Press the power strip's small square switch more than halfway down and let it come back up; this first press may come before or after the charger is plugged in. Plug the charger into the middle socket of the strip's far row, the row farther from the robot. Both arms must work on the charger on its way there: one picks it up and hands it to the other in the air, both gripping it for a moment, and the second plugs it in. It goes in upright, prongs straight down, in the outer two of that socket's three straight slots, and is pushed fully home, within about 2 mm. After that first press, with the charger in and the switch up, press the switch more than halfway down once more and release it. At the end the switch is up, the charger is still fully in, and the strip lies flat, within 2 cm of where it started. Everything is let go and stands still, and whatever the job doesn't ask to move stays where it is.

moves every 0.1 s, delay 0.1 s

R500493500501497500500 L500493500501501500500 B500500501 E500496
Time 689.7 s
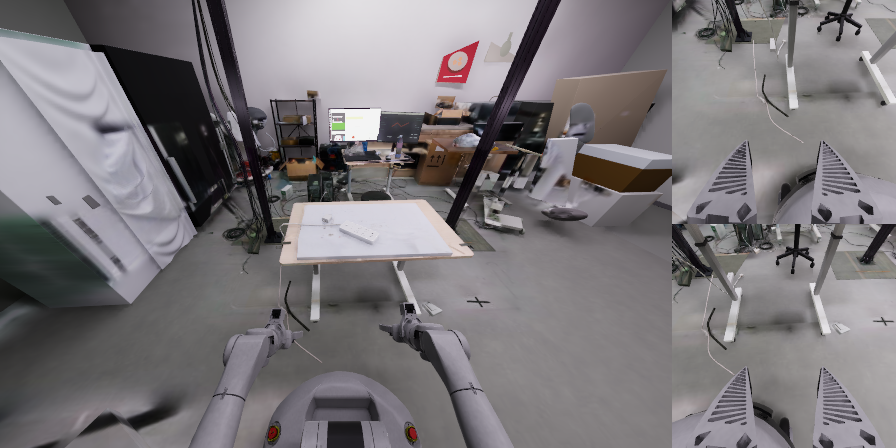C536 R563712349501586551600501497119e551609230 L447716345500588548600500500118e435609229 E500536

R499486500501495501500 L500486501502502499500
R496472500502489501500 L501471503504506499500
R492459502504484502500 L502458506506508499500
R488450506505480502500 L503450512507509498500
R483446509505479502500 L504447517507510498500
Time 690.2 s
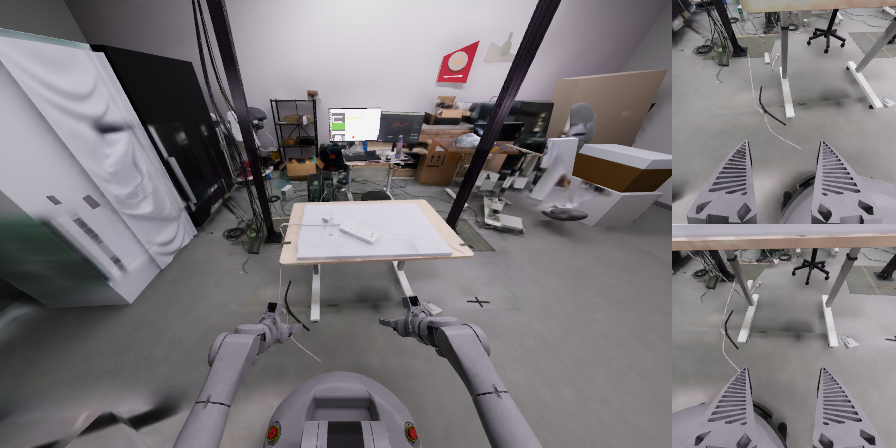C536 R560697352489583554599503515119e561609227 L447701349506584554600499491118e430607226 E500536

R478445514506479502500 L503445526508510499500
R474445519506478501500 L504445531508510498500
R471445522506478501500 L505443537509510498500
R471444525507479502500 L505443540509510499500
R470443526507479502500 L506443541508510499500
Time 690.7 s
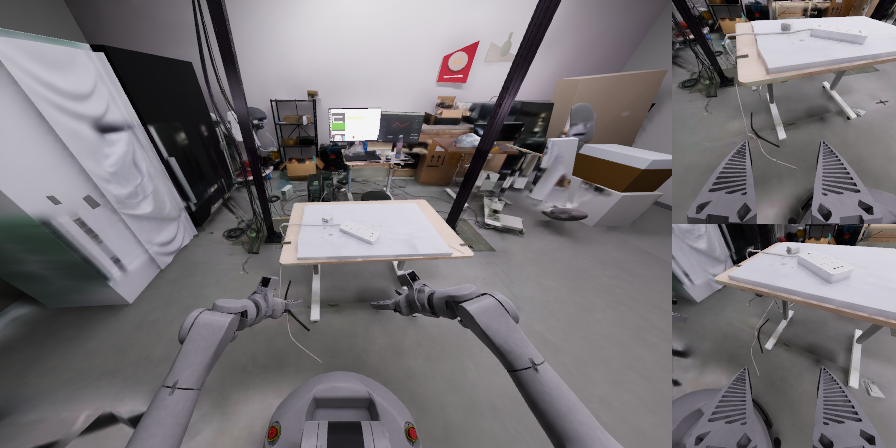C536 R546670360464577553585505552119e582607235 L450674363520575564596497473118e418604230 E500536

R468442527507479502500 L505443542508510499500
R472446526507482502500 L505447539508509499500
R476451524506485501500 L504452534507508499500
R481460519504489501500 L503461527505506499500
R486466516504492501500 L501467521504504499500
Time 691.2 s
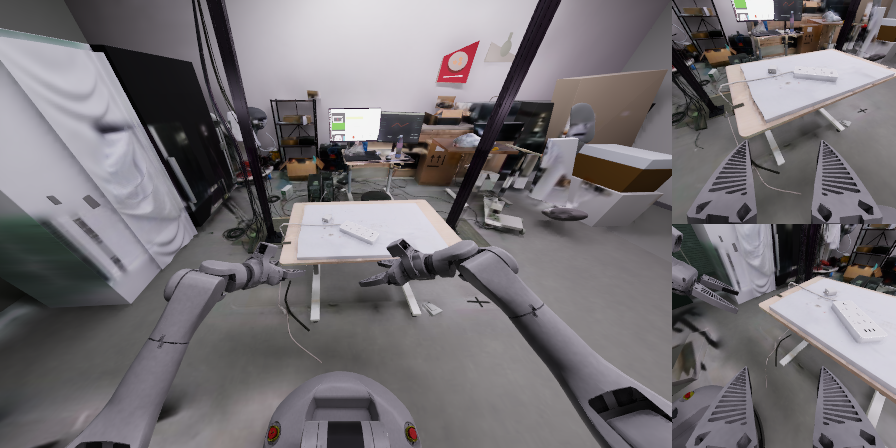C536 R530645370445570545564502576119e594601253 L454648381532566568591499458118e409599244 E500536

R491478510503495501500 L501479513
R494486506501497500500 L501487508
R496494502 L501494503
R499497501 L502498500
L502500499
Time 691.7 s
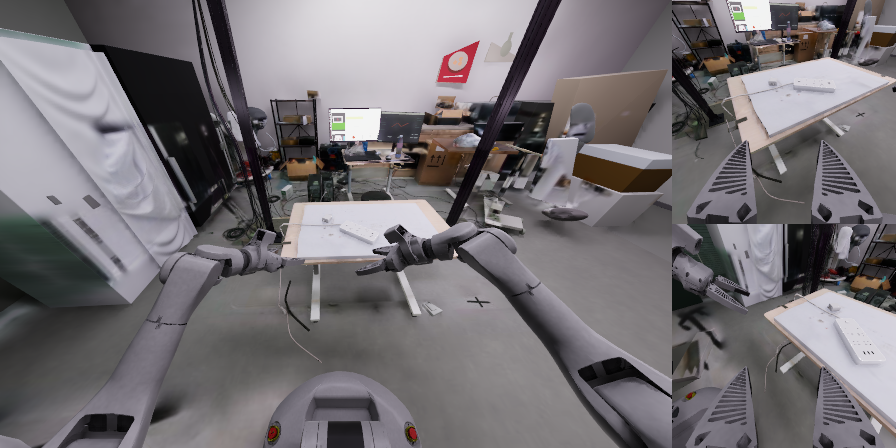C536 R527636374442568544559499580119e595598261 L453640387534564569590500456118e407597250 E500536

R499501498 L502500499
R499502498 L502500499
R499502498 L502500499
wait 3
B504498502
B508495504
B513493505
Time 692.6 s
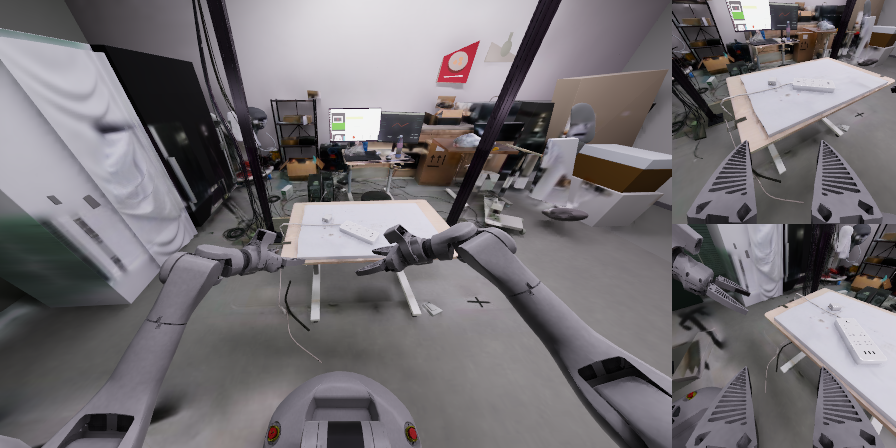C536 R527636374442569543559500581119e595598262 L454640386534564569590500456118e407597250 E500536

B516491506
B518490506
B519489506
B520489506
B520489506
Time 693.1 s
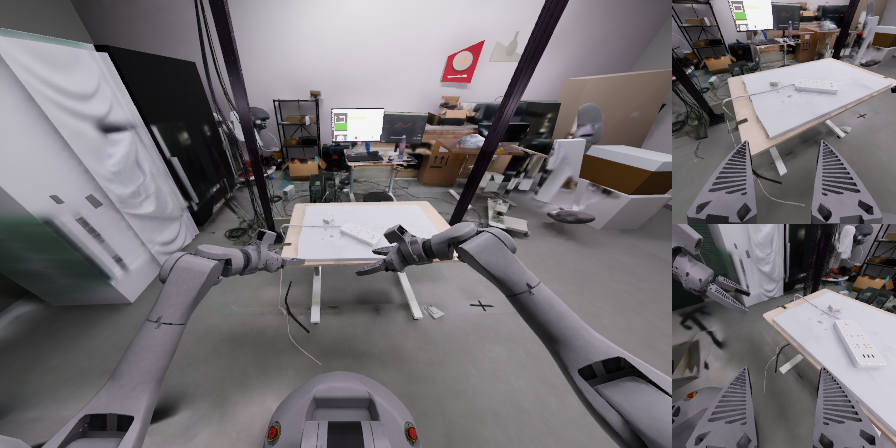C536 R529635374441569543558500581119e599597262 L456639386534564569590500457118e410596249 E500536

B520489506
B520489505
B519488505
B519488506
B519488506
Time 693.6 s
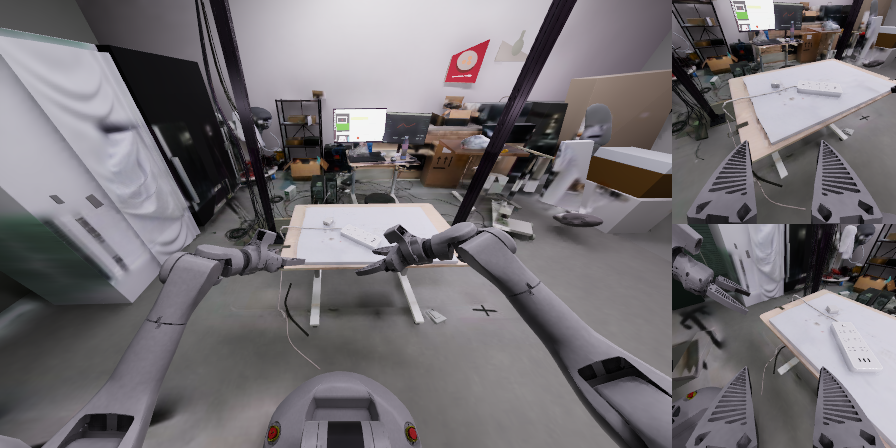C536 R528637377441569543558500581119e598599265 L455641389533564570590500457118e409598252 E500536

B519489506
B519489506
B519489506
B520489506
B520489506
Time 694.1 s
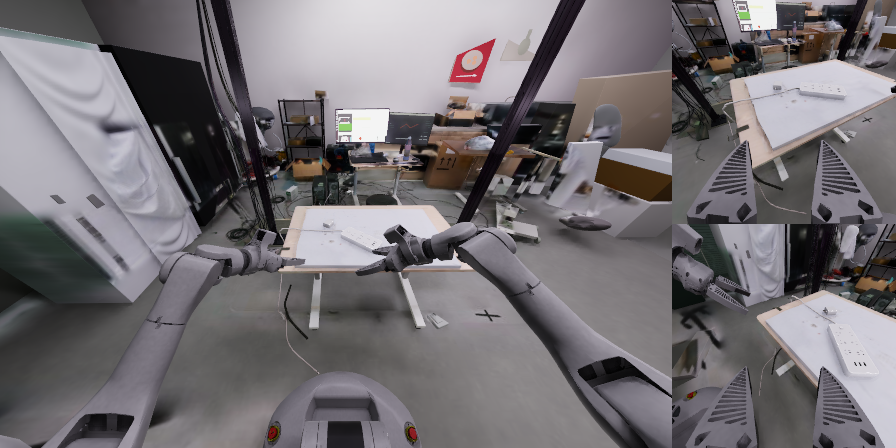C535 R530631377441569542558500581119e600593265 L457635388533564570590500457118e411592251 E500536

B520489506
B520488506
B519488506
B519488506
B519489506
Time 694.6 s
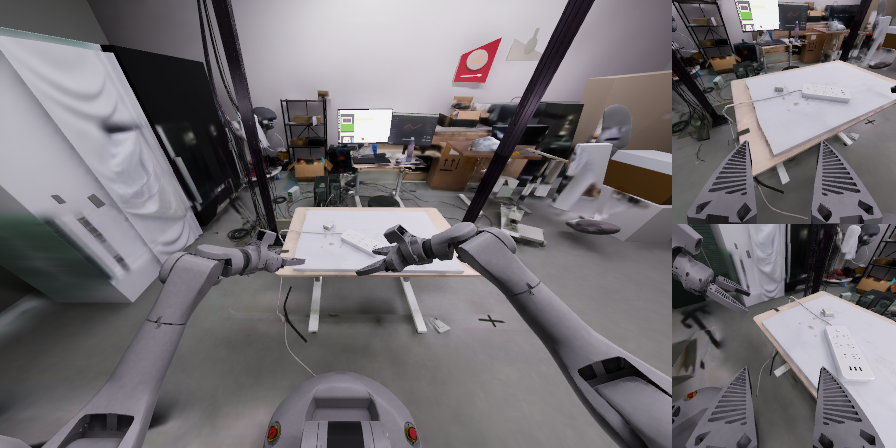C535 R529636376441569542557500582119e600597265 L455640387533564570591500458118e411596250 E500536

B519489506
B519489506
B519489506
B519489506
B520488506
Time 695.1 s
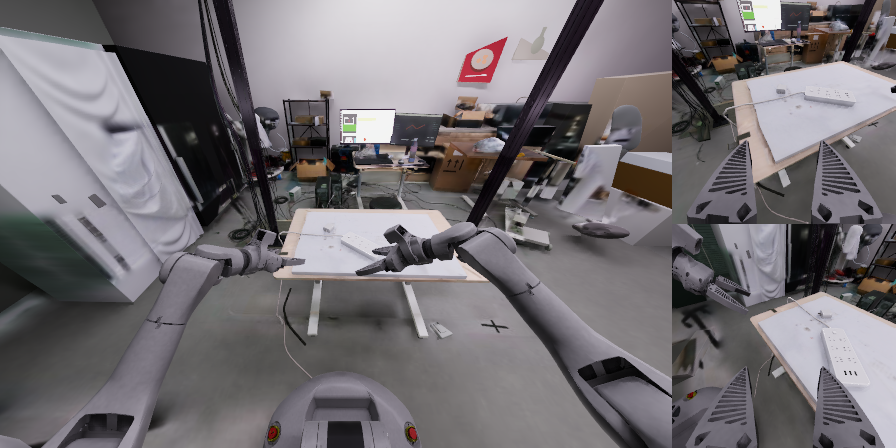C536 R531635376441569542558500582119e601597264 L457639387533564570590500457118e412596250 E500536

B520488506
B520488506
B520488506
B519489506
B519489505
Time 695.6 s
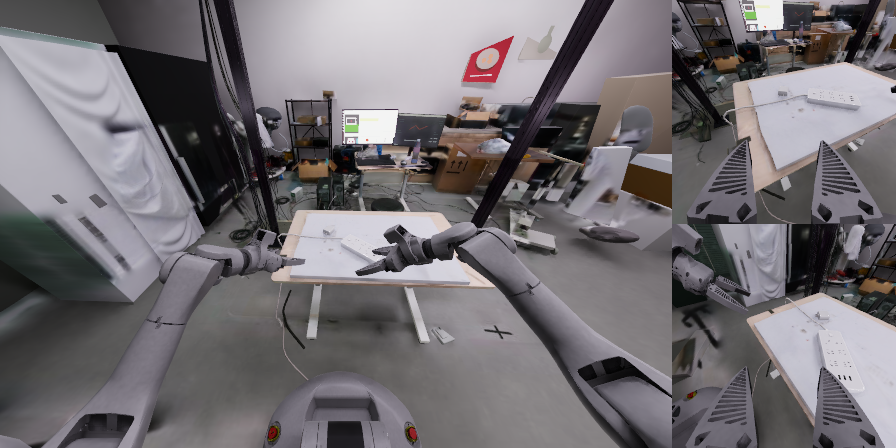C536 R529637374441569543558500581119e599598262 L456640385533564569590500457118e410597248 E500536

B519489506
B519489506
B519488506
B519488506
B519488506
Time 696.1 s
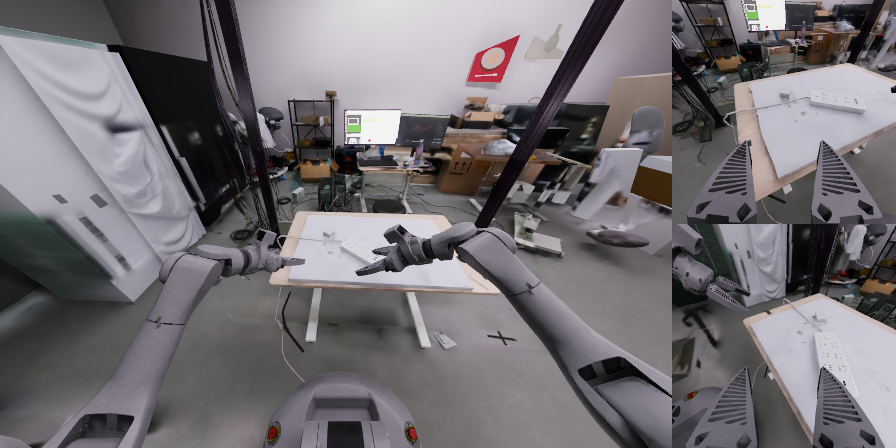C536 R526635373441569543559500581119e595596260 L453638385534564569590500456118e406595248 E500536

B520489506
B520489506
B520489506
B519489506
B519488506
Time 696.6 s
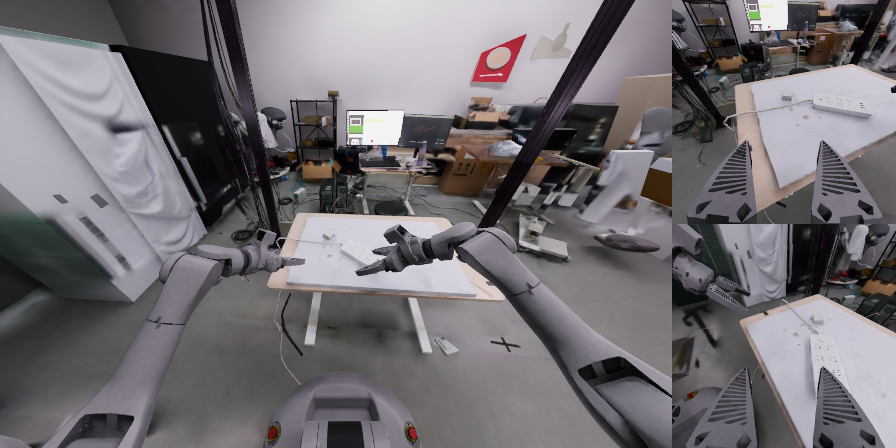C536 R528636375441569542558500582119e598598264 L455640387533564570590500457118e410597250 E500536

B519488506
B519488506
B519488506
B519489506
B519489506
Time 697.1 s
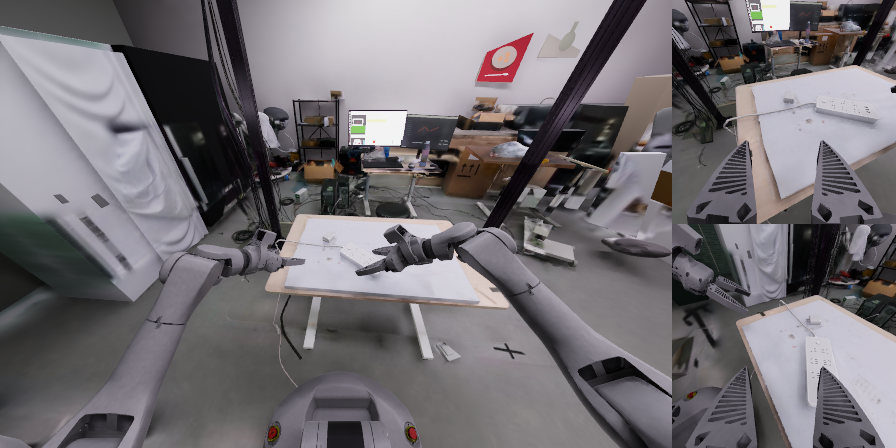C535 R528629376442569543559500580119e596591263 L455633389534564569590500456118e407590253 E500536

B519489506
B519489506
B519488506
B520488506
B520488506
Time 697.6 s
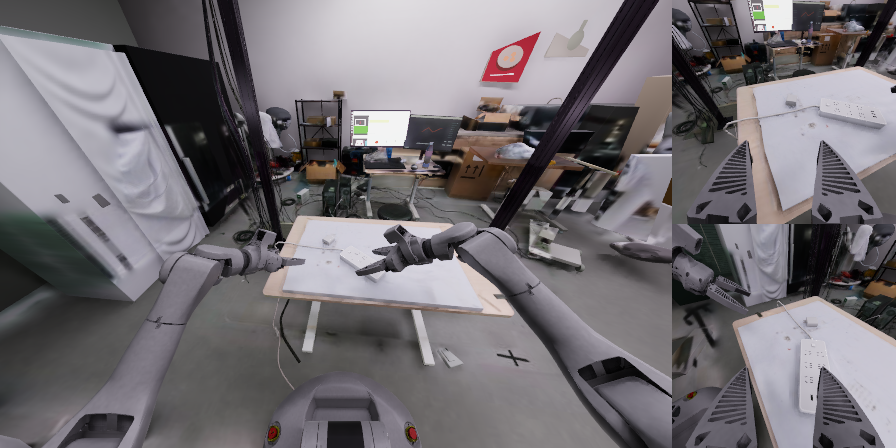C536 R526633375441569543558500581119e596595263 L453637387533564570590500457118e408594250 E500536

B520488505
B519489505
B519489506
B519489506
B519489506
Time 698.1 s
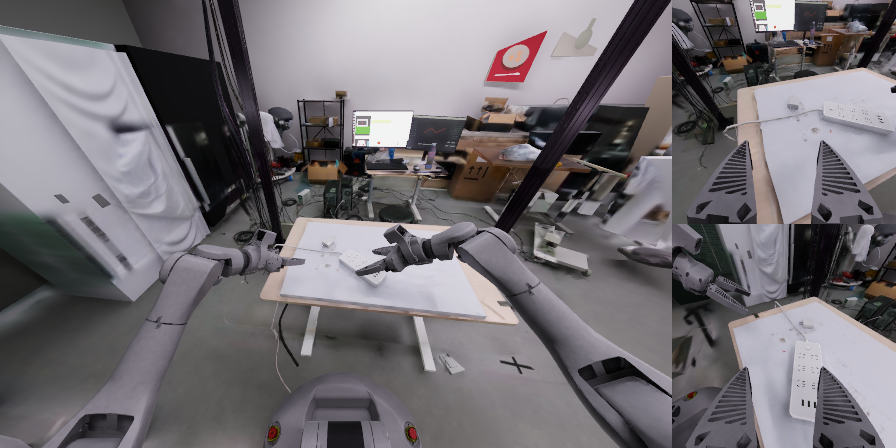C536 R528635374441569543559500581119e597597261 L455639386534564569590500456118e408596250 E500536

B519488506
B519488506
B519488506
B519488506
B519488506
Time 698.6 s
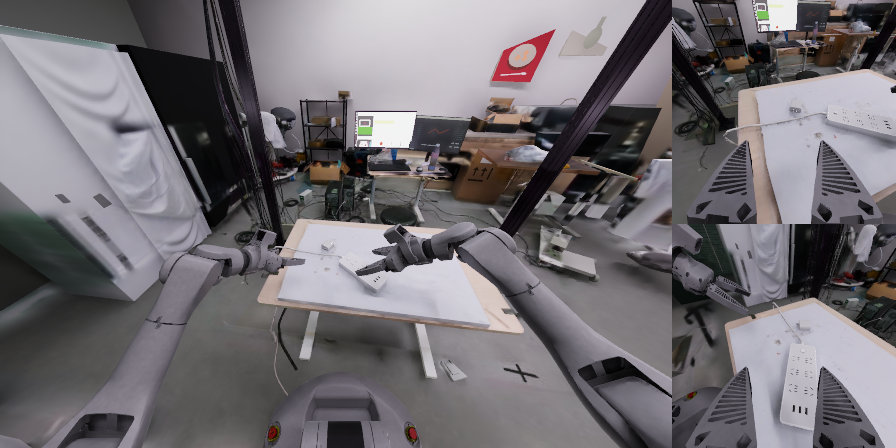C537 R527636374441569542558500581119e597597262 L454639385533564570590500457118e409596248 E500536

B519489506
B519489506
B519489506
B519488506
B519488506
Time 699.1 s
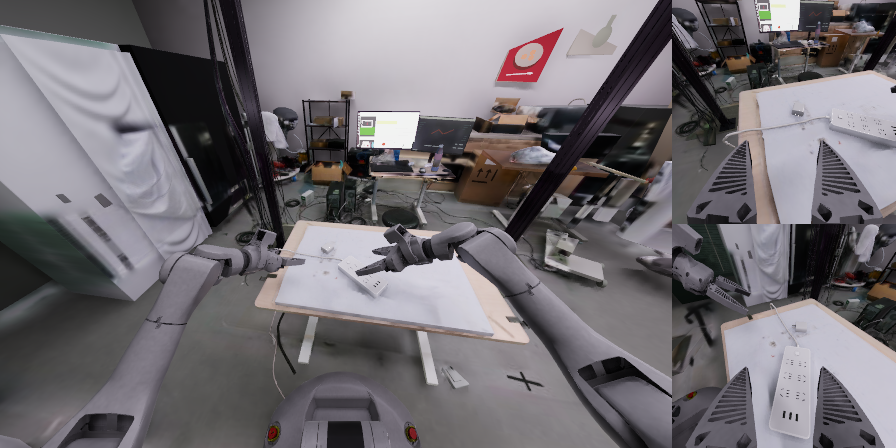C536 R528634374441569542558500582119e598596262 L455638385533564570590500457118e409595248 E500536

B520488506
B520488506
B520488506
B519489506
B519489506
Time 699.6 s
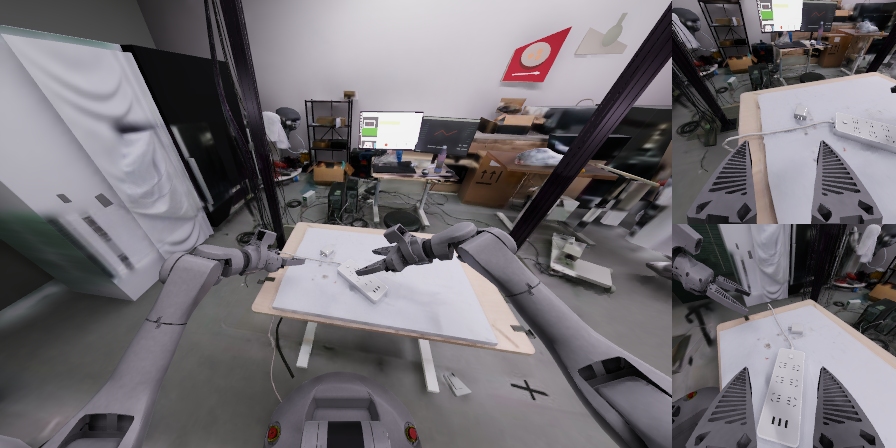C536 R526634376441569543559500581119e595595263 L453638388534564569590500456118e406594251 E500536

B519489506
B519488505
B519488505
B519488506
B519488506
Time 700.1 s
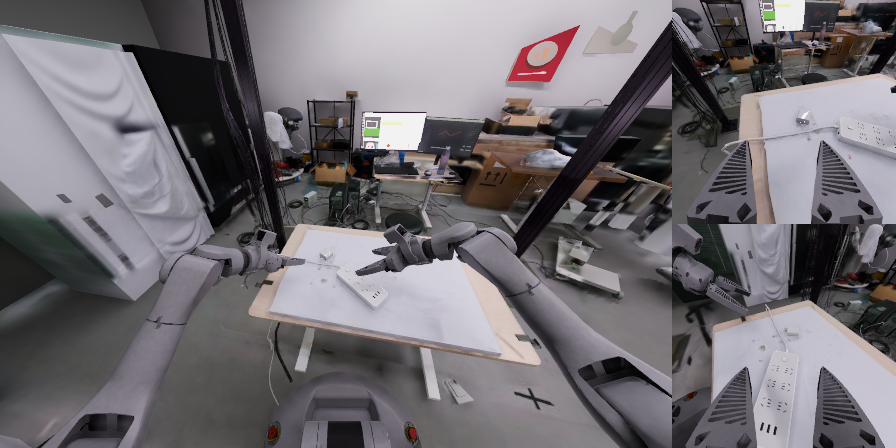C536 R529632375441569542558500582119e599594264 L456636386533564570591500457118e411593249 E500536

B519488506
B519489506
B519489506
B519489506
B519488506
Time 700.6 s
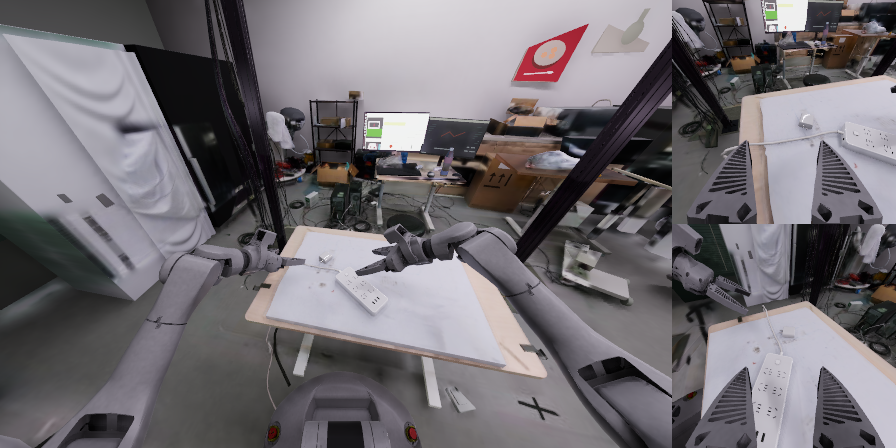C536 R528635373441569543559500581119e597597261 L455639385534564569590500456118e408596249 E500536

B519488506
B519488506
B519488506
B519488506
B519488506
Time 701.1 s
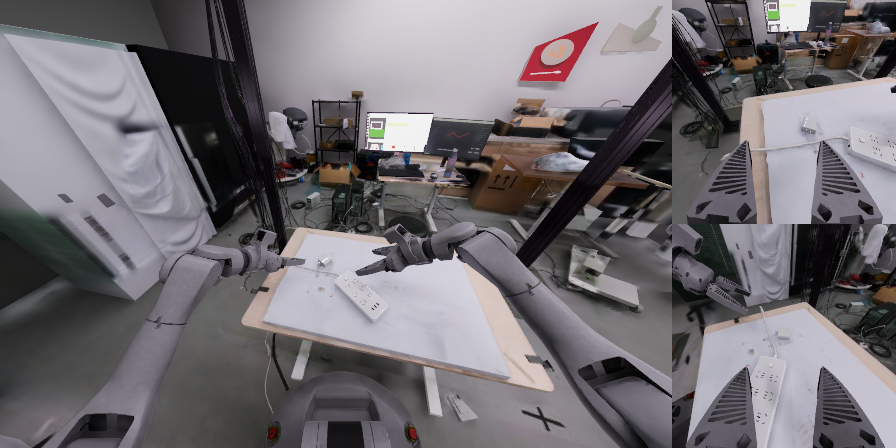C536 R528633376441569542557500582119e599595265 L455637387533564570591500458118e411594249 E500536

B519488506
B519489506
B519489506
B519489506
B519488506
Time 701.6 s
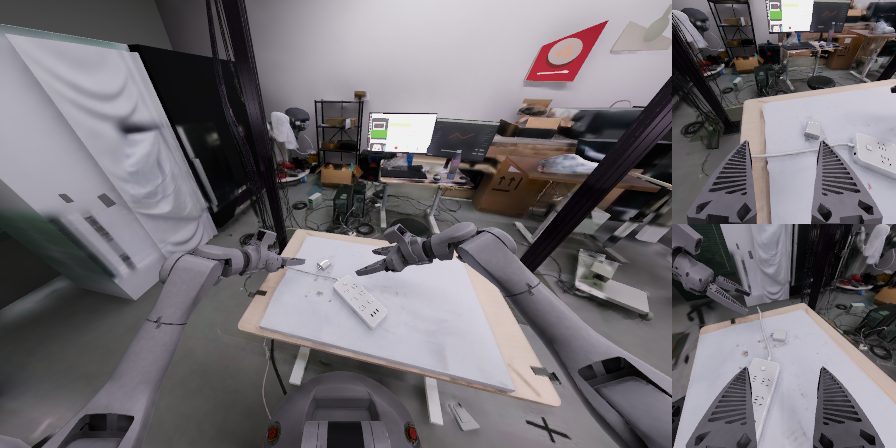C536 R528634374441569543559500581119e597596262 L455638387534564569590500456118e408595250 E500536

B519488505
B519488505
B519488506
B519488506
B519488506
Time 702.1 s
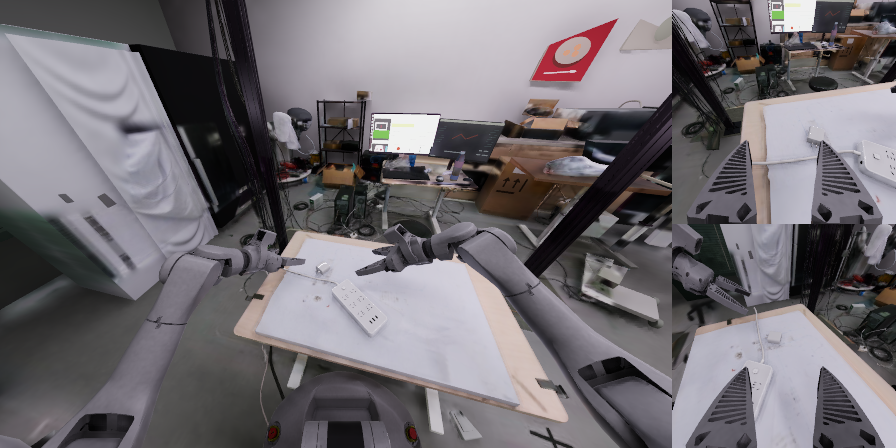C536 R524634377440569542557500582119e596596266 L451638388532564570591500458118e407595250 E500536

B519488506
B519488506
B515491504
B511493503
B506496501
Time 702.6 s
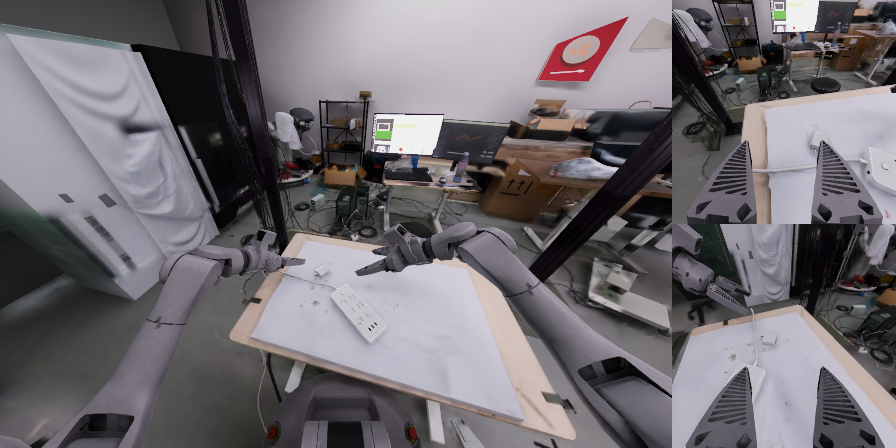C536 R528634373441569542558500582119e598596262 L455638385533564570590500457118e409595247 E500536

hold
hold
hold
hold
L506505500501504500471
L513510500501508500471
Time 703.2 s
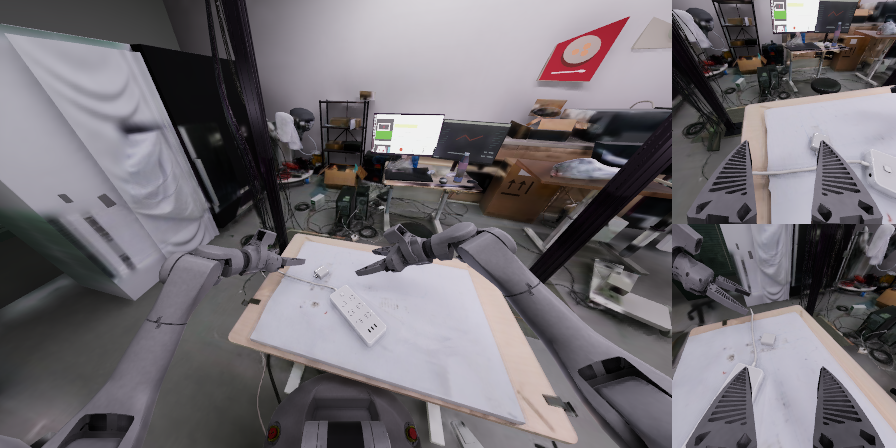C536 R528634373441569542558500582119e598596261 L455638384534563569590500456110e409595248 E500536

L524520499500513500489
L534526499500516499500
L535526501502516499500
L535525501502516500500
L533526502502514500500
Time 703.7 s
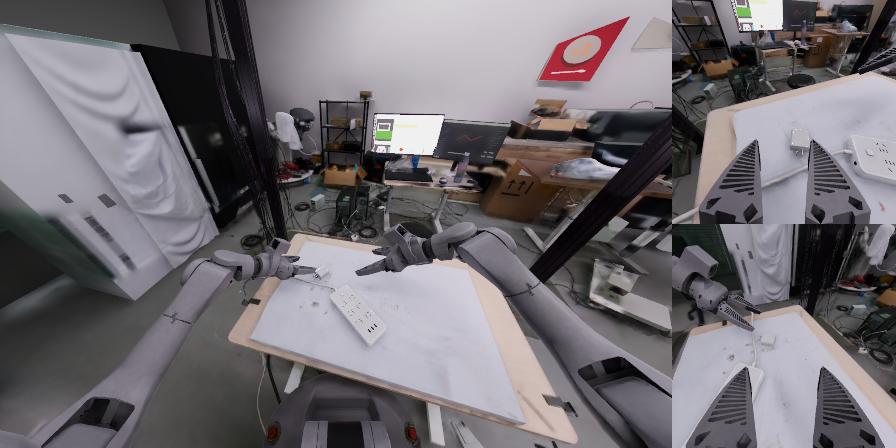C536 R528634373441569542558500582119e598596261 L472650383551562559576499435088e406592252 E500536

L529526507502511500500
L523524509501507500500
L518520511
L511513509
L507508507
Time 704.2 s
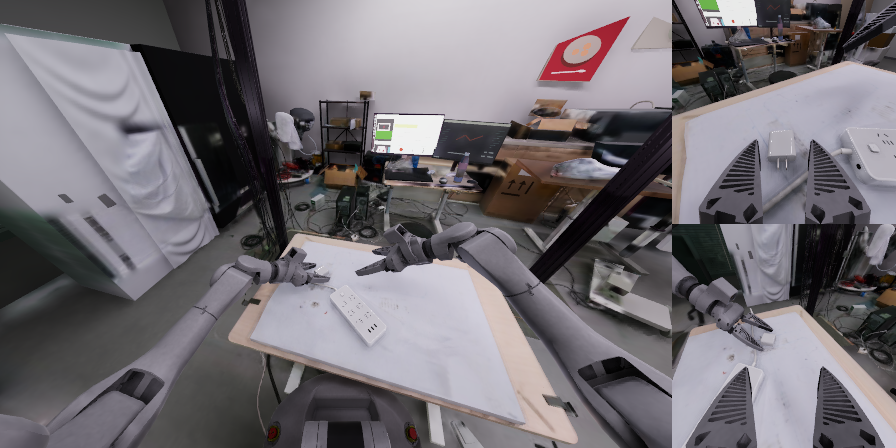C536 R528634373441569542558500582119e598596261 L485663384560562551566499425088e410592261 E500536

L502504505
L500501503
L499500503
L499500503
L499500502
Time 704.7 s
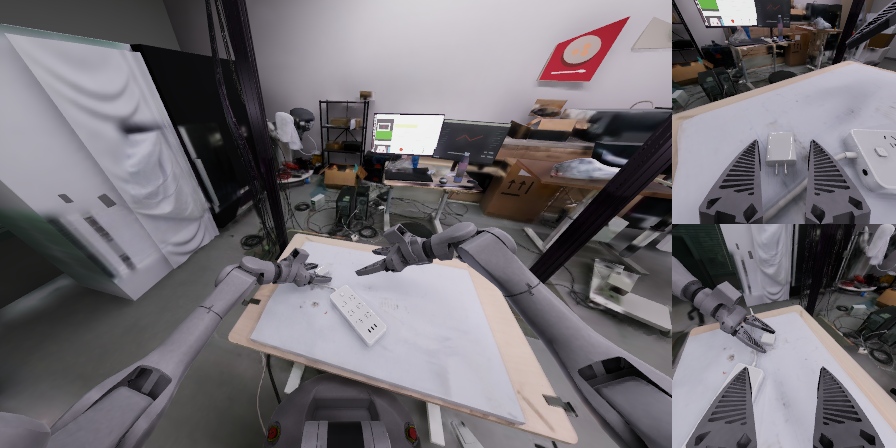C536 R528634373441569542558500582119e598596261 L487664386560562551566499425088e411592262 E500536

hold
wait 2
L497500501500496501495
L494500501500493501495
L497503497499495500490
L499504496499499500490
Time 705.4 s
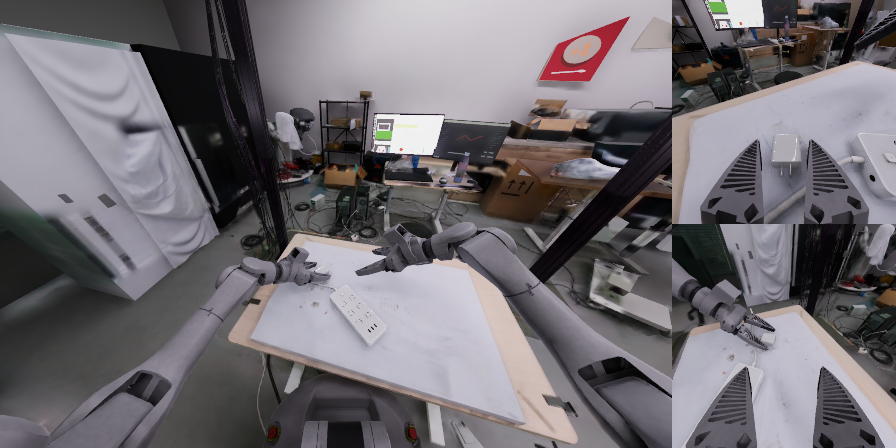C536 R528634373441569542558500582119e598596261 L485664387556561555570501428082e412593261 E500536

L499503498499500500490
L499502499500500500490
L499501499500500500491
L499501498499500500495
hold
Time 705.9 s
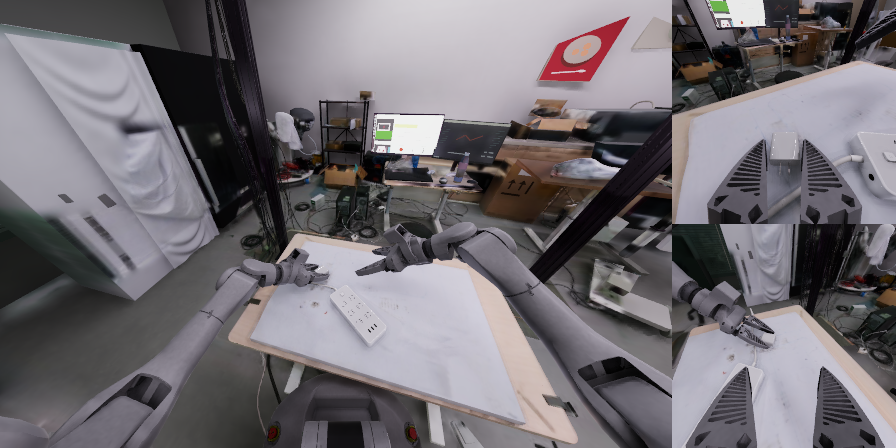C536 R528634373441569542558500582119e598596261 L485664387556562556570501429063e412594260 E500536

hold
hold
hold
L500500500500500500495
L500500500500500500495
L500500500500500500490
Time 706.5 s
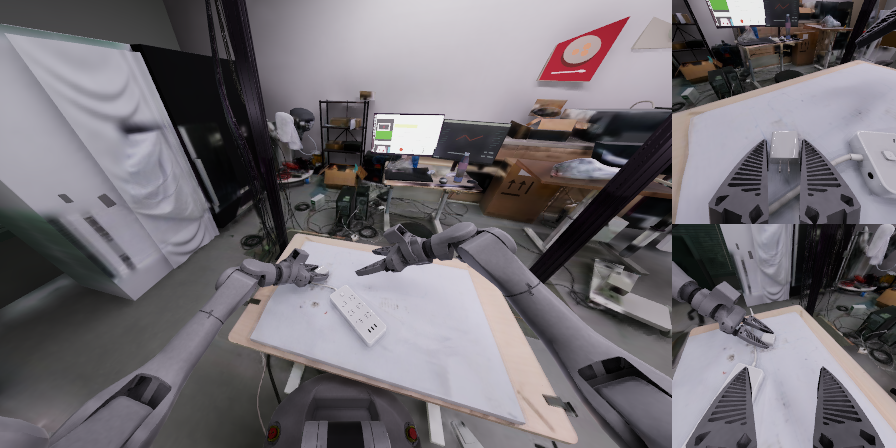C536 R528634373441569542558500582119e598596261 L485665386556562555570500429059e412594260 E500536

L500500500500500500490
L500500500500500500490
L500500500500500500495
L500500500500500500495
R499497496499500502495 L500496500500500500495
